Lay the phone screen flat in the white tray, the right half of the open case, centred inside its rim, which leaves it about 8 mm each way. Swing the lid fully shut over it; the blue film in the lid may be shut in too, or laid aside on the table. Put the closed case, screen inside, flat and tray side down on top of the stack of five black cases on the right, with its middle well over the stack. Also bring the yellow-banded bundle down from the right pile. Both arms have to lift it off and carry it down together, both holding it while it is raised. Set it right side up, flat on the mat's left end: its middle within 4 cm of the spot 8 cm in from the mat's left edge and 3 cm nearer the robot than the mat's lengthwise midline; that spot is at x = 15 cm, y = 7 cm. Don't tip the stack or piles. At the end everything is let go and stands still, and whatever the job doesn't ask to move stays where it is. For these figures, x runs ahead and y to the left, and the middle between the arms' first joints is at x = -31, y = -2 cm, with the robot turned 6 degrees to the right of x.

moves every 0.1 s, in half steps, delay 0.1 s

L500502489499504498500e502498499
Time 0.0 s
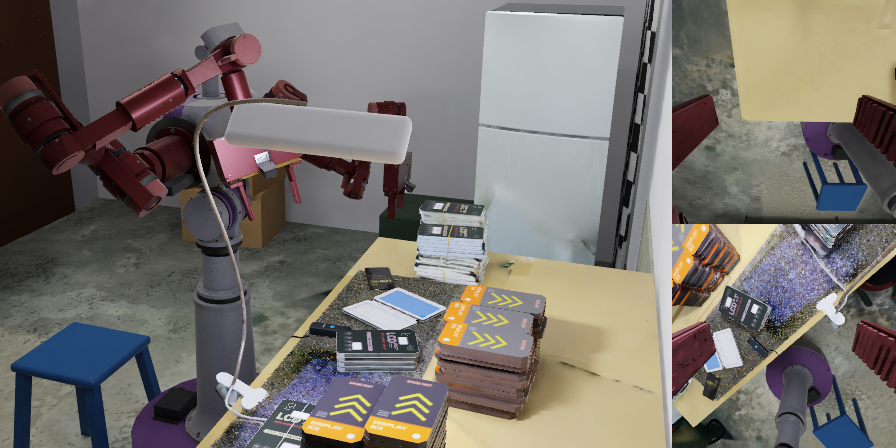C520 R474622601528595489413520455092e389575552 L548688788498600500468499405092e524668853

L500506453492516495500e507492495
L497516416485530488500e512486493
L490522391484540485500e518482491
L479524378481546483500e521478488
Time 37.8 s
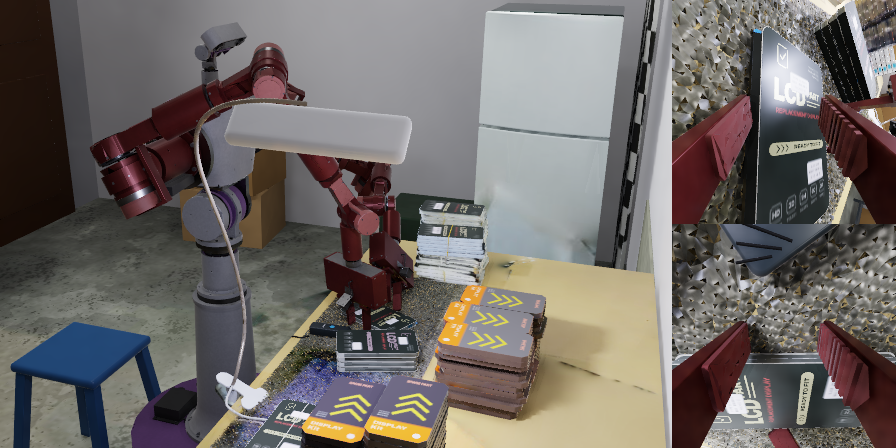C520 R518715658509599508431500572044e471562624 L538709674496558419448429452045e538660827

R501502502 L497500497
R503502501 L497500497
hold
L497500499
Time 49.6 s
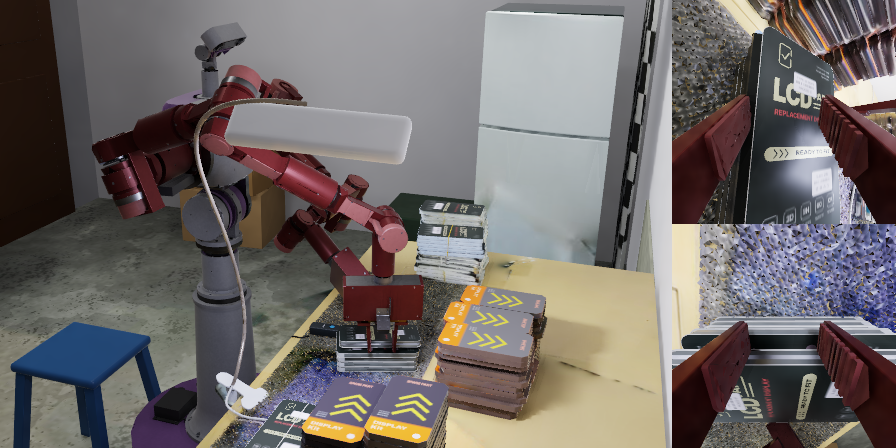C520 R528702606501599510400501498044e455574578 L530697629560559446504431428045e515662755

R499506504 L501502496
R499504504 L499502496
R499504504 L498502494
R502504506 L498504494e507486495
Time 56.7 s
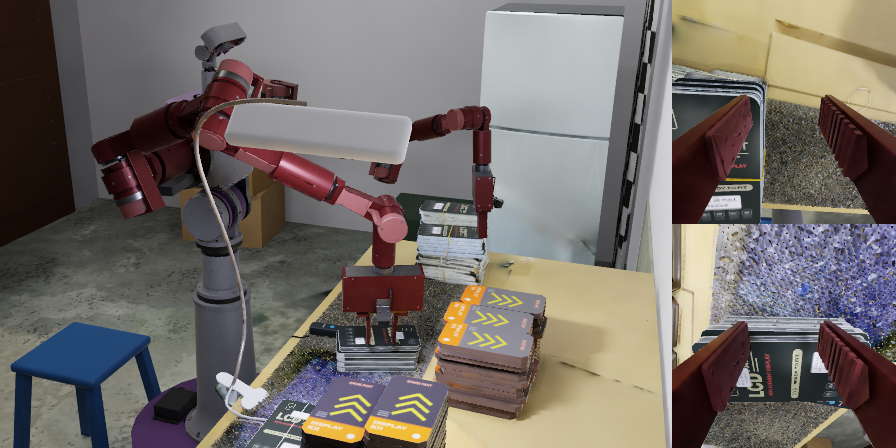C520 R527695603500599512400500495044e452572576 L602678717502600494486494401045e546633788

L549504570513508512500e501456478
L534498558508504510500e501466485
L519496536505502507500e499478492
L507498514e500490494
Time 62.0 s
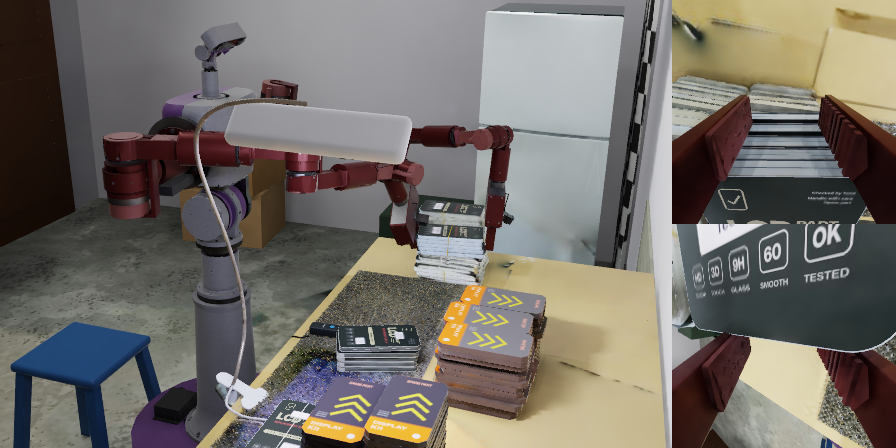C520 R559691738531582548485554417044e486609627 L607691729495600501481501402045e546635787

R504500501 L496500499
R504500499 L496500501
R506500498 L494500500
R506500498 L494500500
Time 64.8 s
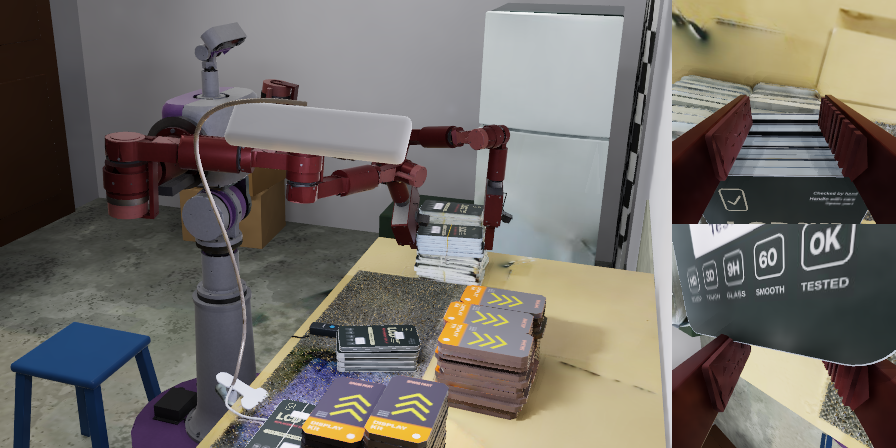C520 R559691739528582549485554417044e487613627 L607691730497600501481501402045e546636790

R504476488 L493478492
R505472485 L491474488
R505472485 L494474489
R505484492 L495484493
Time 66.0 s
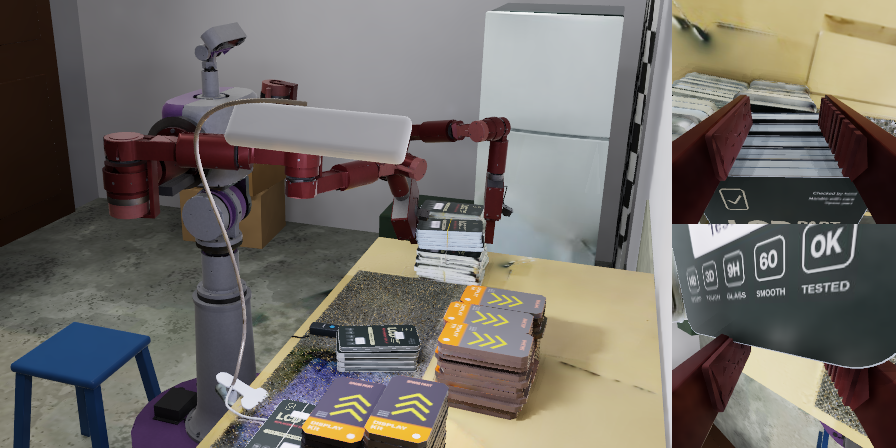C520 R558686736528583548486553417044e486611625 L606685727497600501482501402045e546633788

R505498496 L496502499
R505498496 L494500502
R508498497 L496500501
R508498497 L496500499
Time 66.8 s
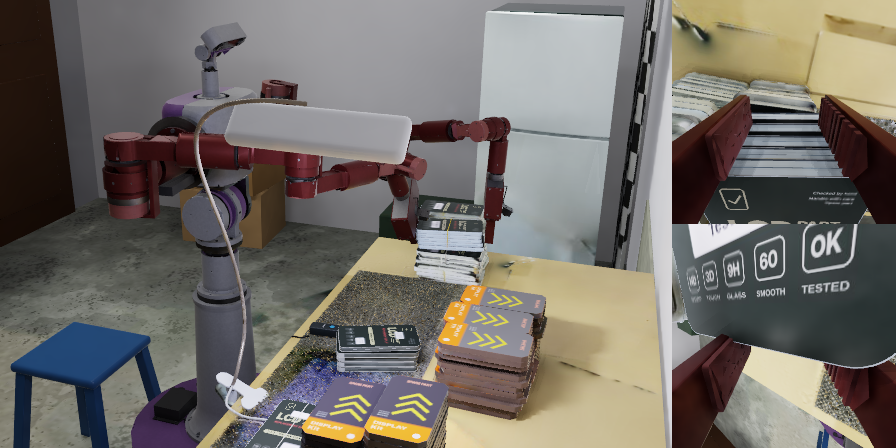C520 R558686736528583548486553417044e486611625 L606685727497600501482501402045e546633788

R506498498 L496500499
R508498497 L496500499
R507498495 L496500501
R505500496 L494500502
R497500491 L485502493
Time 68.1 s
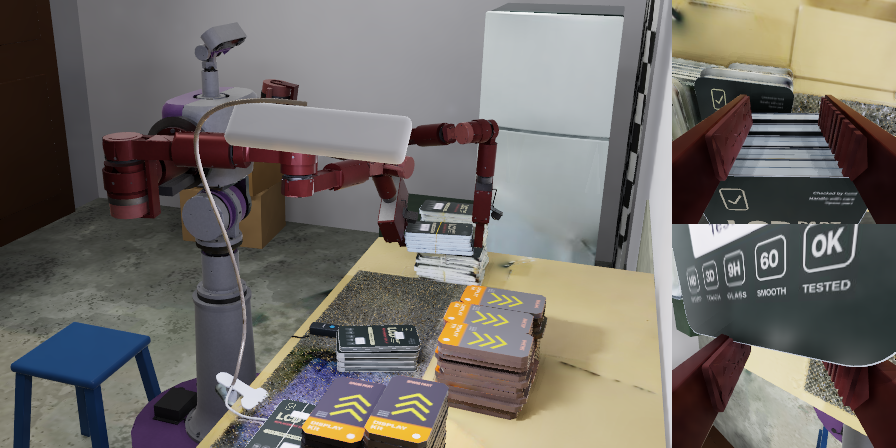C520 R549687731530583547483553417044e484607616 L597685721497600501479501402045e545637787

R485500482 L473502484501502502500
R483500483500504500500 L473502484
R485500482 L473502484
R486498484 L473502484501502502500
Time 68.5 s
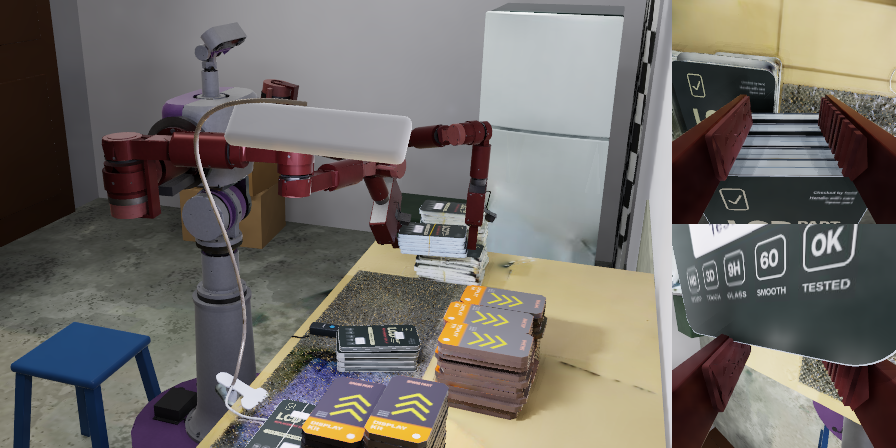C520 R545687728531583547482554418044e483606612 L592686717497600501478501403045e544638786

R484498485499504498500 L473502484
R483500483 L471502485501502502500
R485498482 L471502485
R485498482500504500500 L473500484500502500500
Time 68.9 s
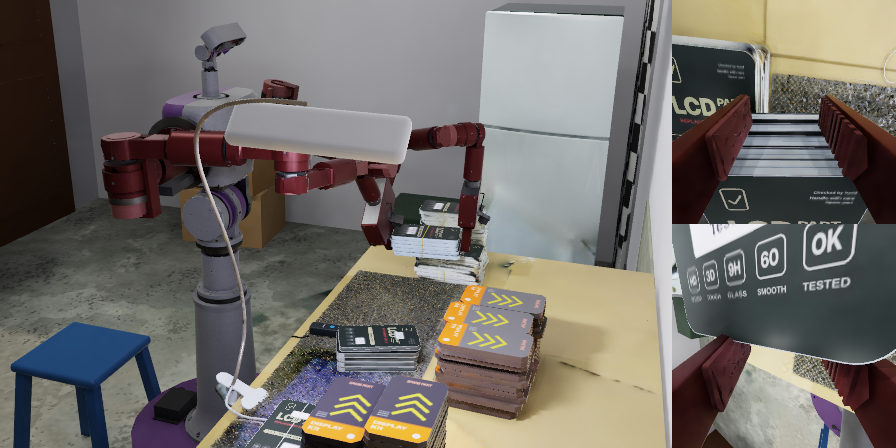C520 R540687725532583547481554418044e482603608 L587686714497600502476501403045e544639785

R486500484 L473500484
R484500485 L473502484501502502500
R484498485 L473502484
R484500485499504498500 L471504485501502502500
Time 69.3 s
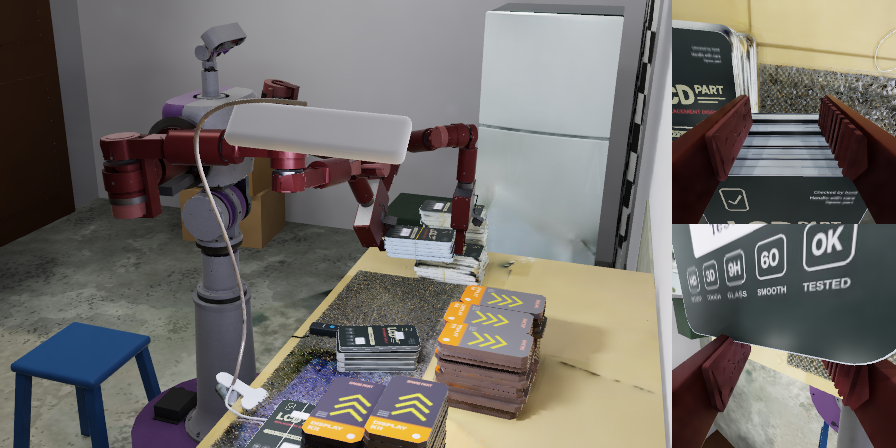C520 R536687723532583546480554418044e481601605 L583686710497600501475501403045e543641783

R484502485 L471506485
R484504485 L472506487501502502500
R486504486502504499500 L474506486
R486508490 L473512491
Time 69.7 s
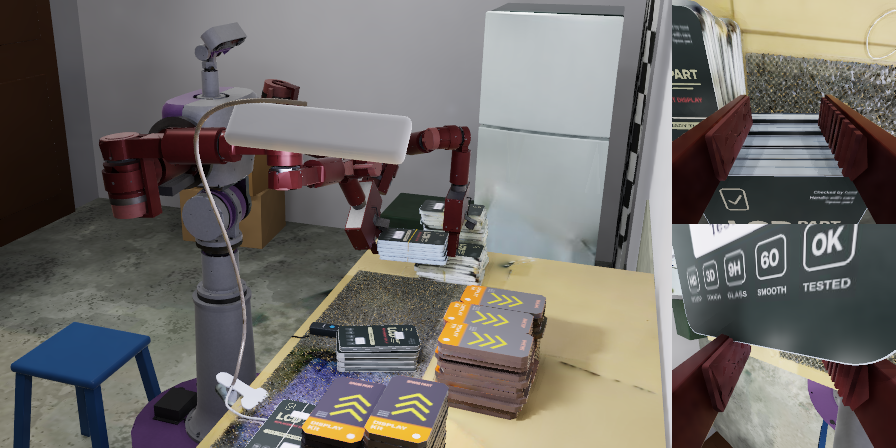C520 R531688720533582546478554419044e479600602 L578687707497600501473500404045e542642782

R485514493 L475518494
R485518495 L473522497501500502500
R489516493 L478518497
R490518497 L481520501
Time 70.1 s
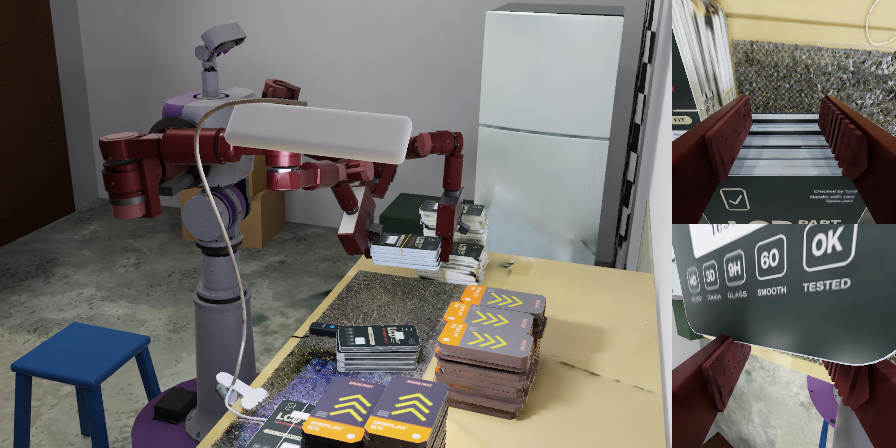C520 R527691720533582546478554419044e479600601 L574690706497600501473500404045e541646783

R492522501 L482524504
R492524501 L481528505
R494522500 L482524504
R494522502 L485524505
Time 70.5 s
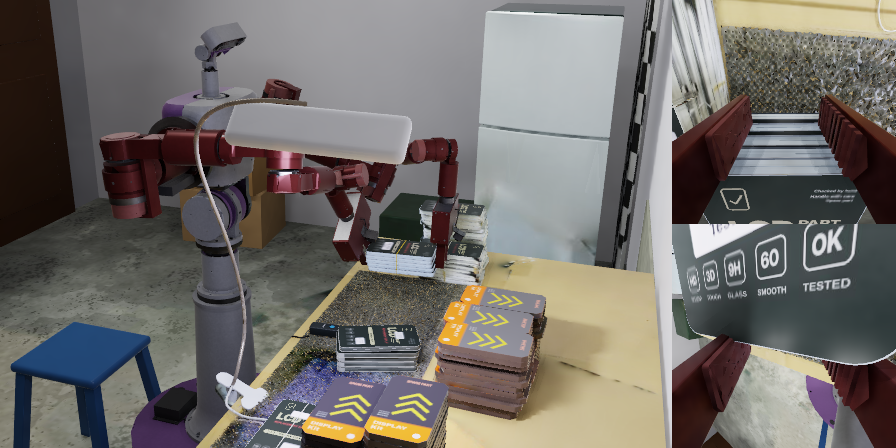C520 R524696720533582546478554419044e479602602 L571695707497600501473500404045e540649784

R494524502 L483526506
R492524501 L482526504
R494522500 L482524504
R496520501 L485522505
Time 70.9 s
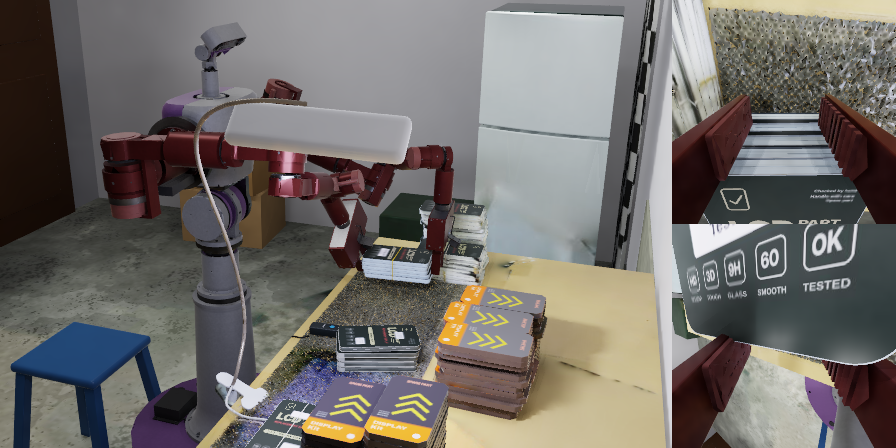C520 R522701721533582546478555419044e480604603 L569700707497600501473500404045e539653786

R498518501 L487520505
R500516500 L489518504
R500514500 L491518503
R499514498 L490516502
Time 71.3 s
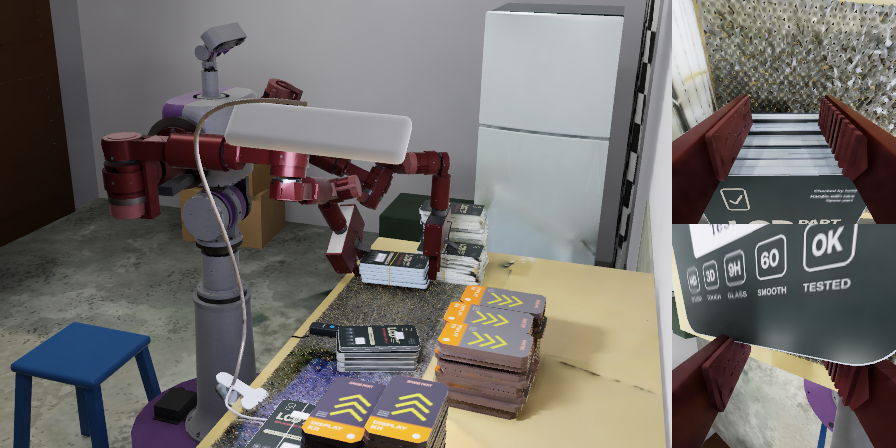C520 R521705722533582546478554419044e481606603 L567704708497600501473500404045e538655787

R499512498 L490514502
R502508499 L491512503
R504508499 L492510503
R503510497 L494510502
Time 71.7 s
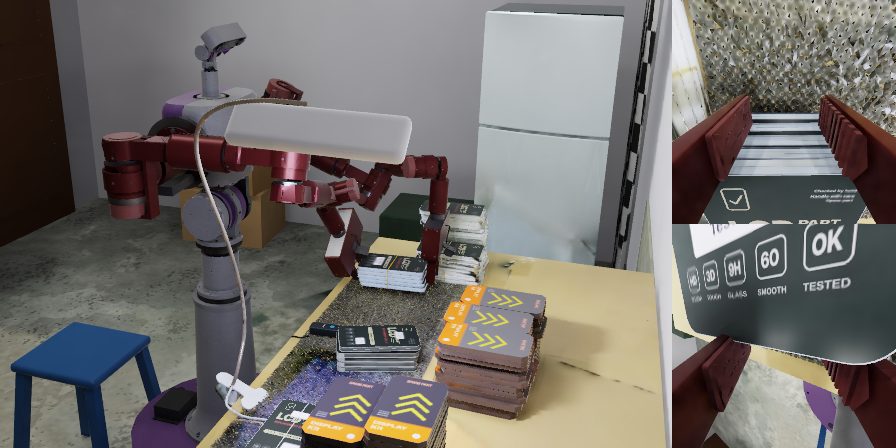C520 R520707722533582546478555419044e481607604 L566706708497600501473500404045e537657788

R505510496 L496510499
R506508498 L494510500
R506506498 L494510502
R506506498 L496508501
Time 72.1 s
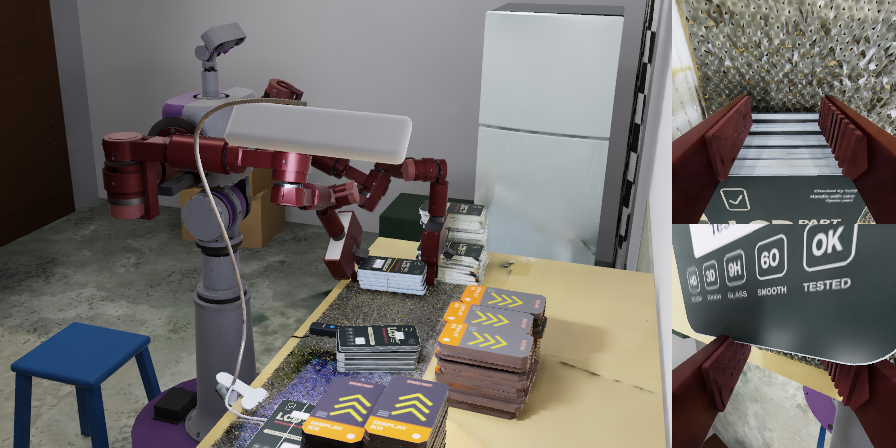C520 R520709722533582546478554419044e481609604 L566708708497600501473500404045e537658788

R506506498 L496506499
R505506496 L494506502
R505504496 L494506502
R506504498 L496506501
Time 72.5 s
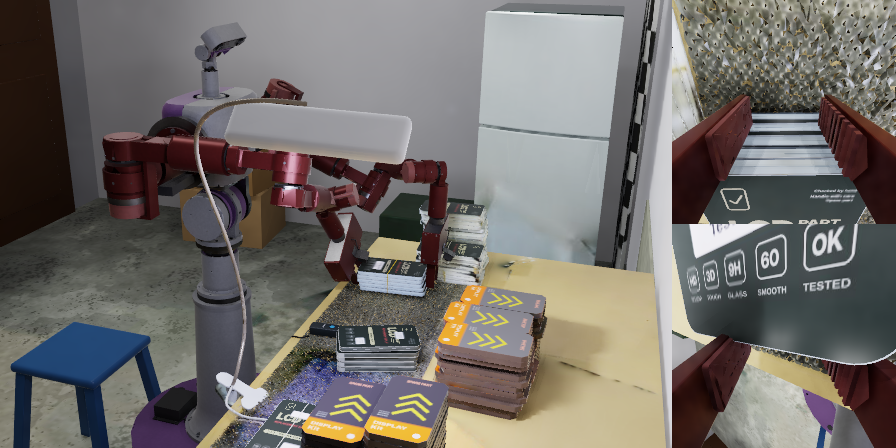C520 R519710722533582546478554419044e481609604 L566709708497600501473500404045e537658788

R506506498 L496506499
R506504498 L494506500
R505504496 L494506502
R505504496 L496506501
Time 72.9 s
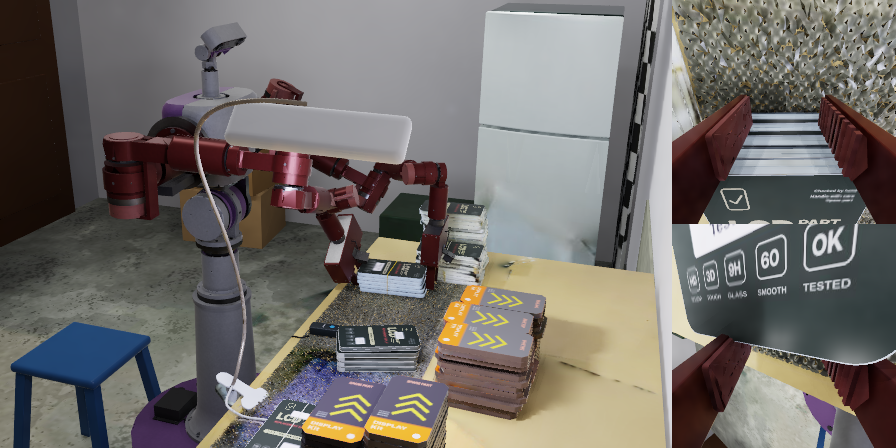C520 R519711722533582546478554419044e481610604 L566710708497600501473500404045e537659788

R506504498 L496506499
R506504498 L494506500
R506504498 L494506502
R505504496 L496506501
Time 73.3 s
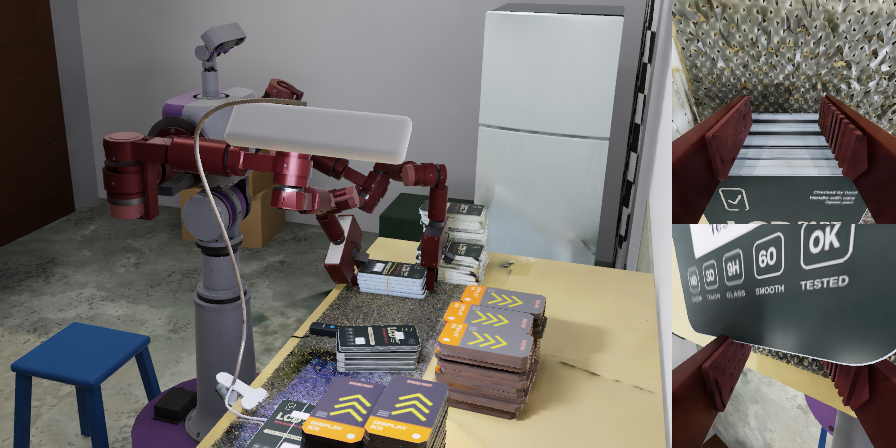C520 R520711722534582546477555420044e481611604 L566711708497600501472500404045e537659788

R505502496 L496504499
R506502498 L494502500
R506500498 L494502500
R506500498 L496502501
R506500498 L496502501
R505500496 L494502500
R505500496 L494502500
R506500498 L496502499
R506500498 L496504501
R506500498 L494502500
R505500496 L494502500
R505500496 L496502501
R506500498 L496502499
R506500498 L494502500
R494498500 L504502499
R484498504 L511502496
R481498505 L515500495
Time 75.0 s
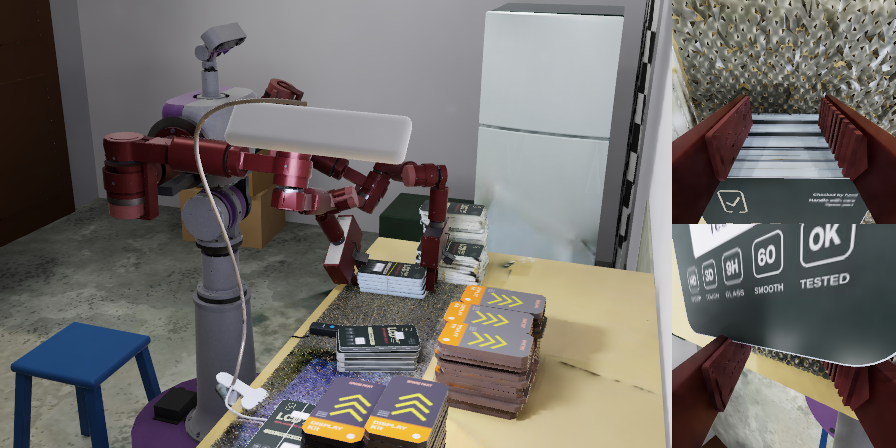C520 R520711722535582546477555419044e481611604 L566711708496600502473500404045e537659788

R475498507 L517498494
R481490505 L511486494
R491480503 L505476496
R494476502 L505472496
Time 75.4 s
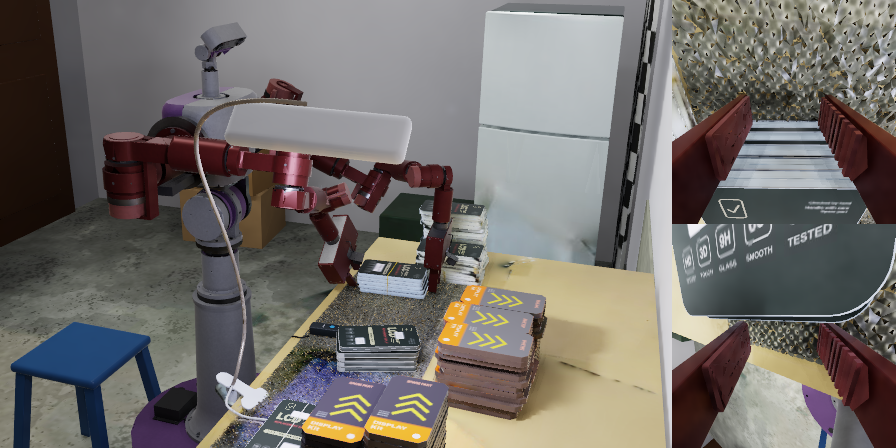C520 R517710722536582545477554419044e481610604 L568710707495600502472501404045e537657786

R496482501 L503480497
R494482502 L503480497
R492480503 L503474497
R492476503 L503470497
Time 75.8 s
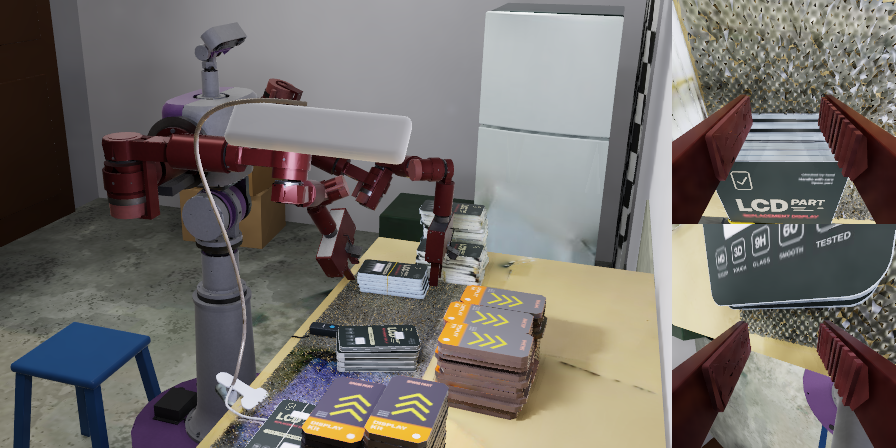C520 R515706723536582545477554419044e481607604 L569705706495600502472501404045e538654785

R496482501 L503480497
R496482501 L503480497
R492480503 L503474497
R492476503 L503472497
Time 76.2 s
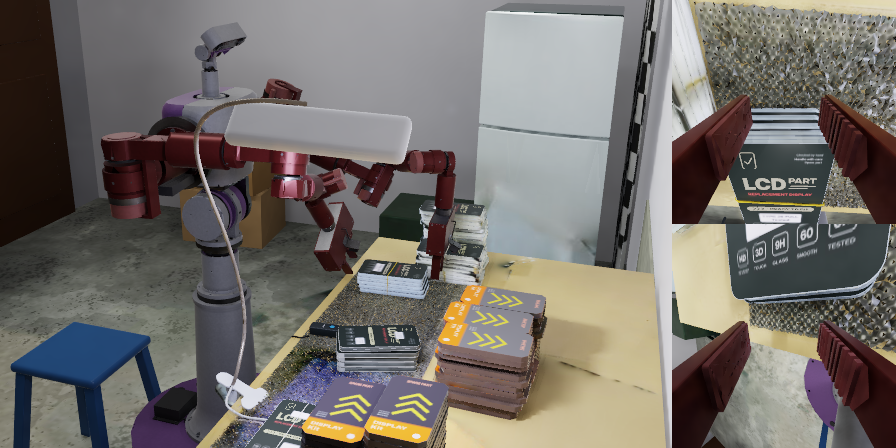C520 R514702723536582545477554419044e481604604 L569700706495600502472501404045e539651783

R494482502 L503480497
R498492501 L501492497
hold
hold
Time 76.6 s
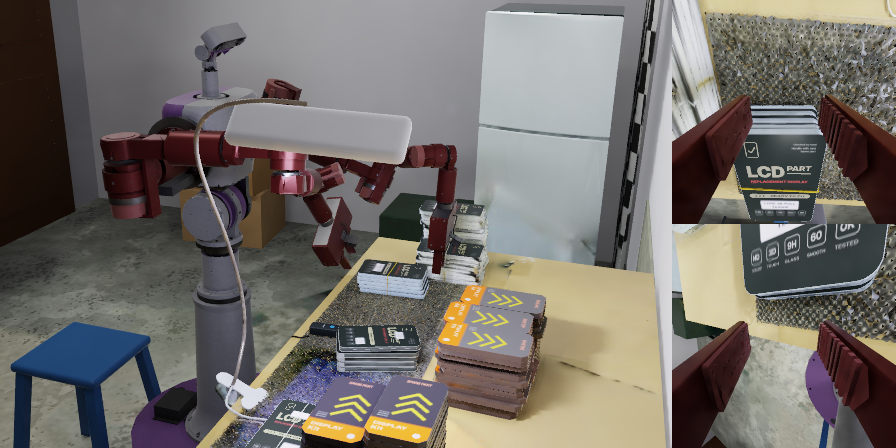C520 R513699723536582545478554419044e481603604 L570697705495600502472501404045e539650783

hold
hold
hold
hold
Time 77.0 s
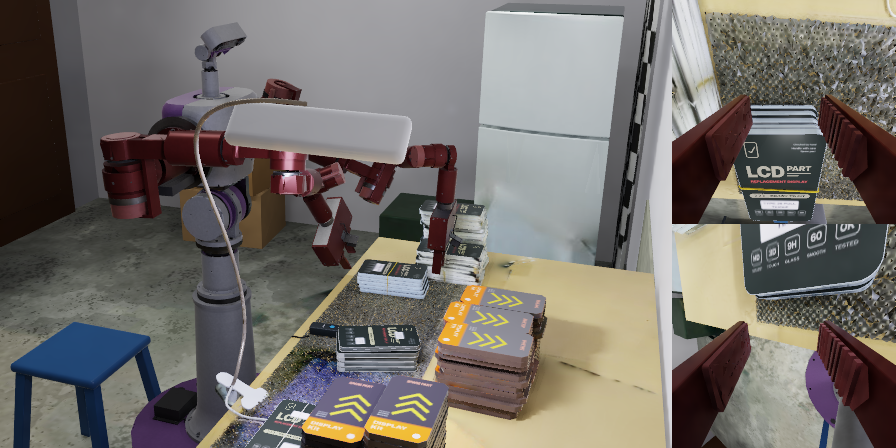C520 R513699723536582545477554419044e481603604 L570697705495600502472501404045e539650783

hold
hold
hold
hold
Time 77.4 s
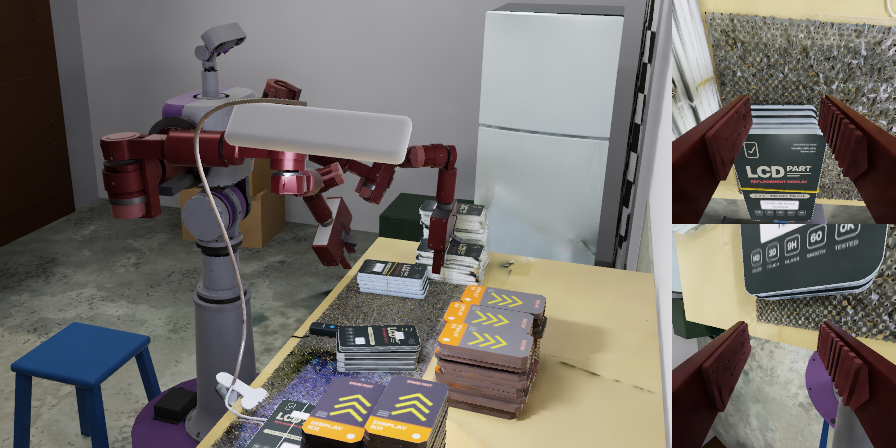C520 R513699723536582545477554419044e481603604 L570697705495600502472501404045e539650783

hold
hold
hold
hold
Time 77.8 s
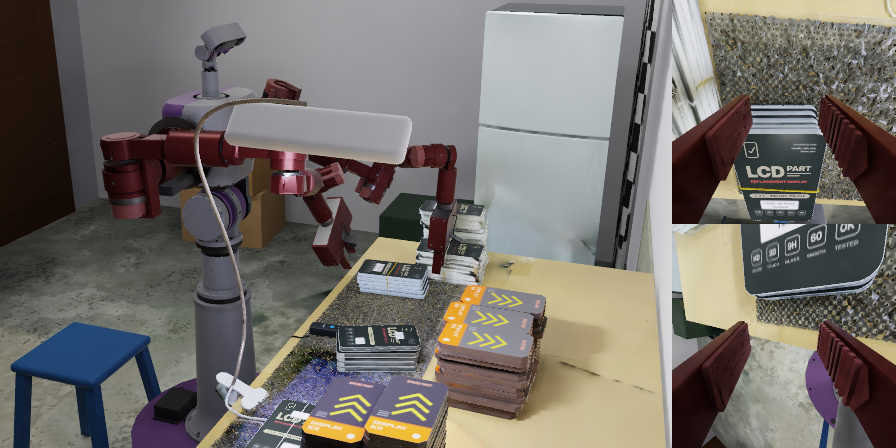C520 R513699723536582545477554419044e481603604 L570697705495600502472501404045e539650783

done
